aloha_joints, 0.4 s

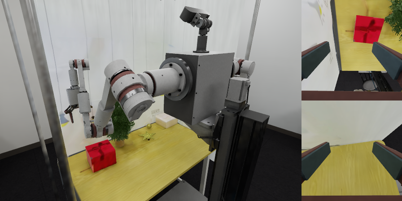R joints 93 -101 59 110 -54 -130 -82, 237 -426 176, -5 -62 -78, -99 12 -4, 78. L joints -127 -89 100 -114 -14 149 -19, 473 404 346, 0 0 -100, -1 -100 0, 78. Camera -420 636 771, 72 -61 -34, -65 -76 0
[-2.210, -1.546, 1.747, -1.983, -0.242, 2.602, -0.329, 1.00, 1.625, -1.763, 1.035, 1.912, -0.936, -2.275, -1.423, 1.00]

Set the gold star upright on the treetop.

[-2.212, -1.544, 1.744, -1.985, -0.244, 2.606, -0.328, 1.00, 1.809, -1.781, 1.013, 1.659, -0.628, -2.122, -1.403, 1.00]
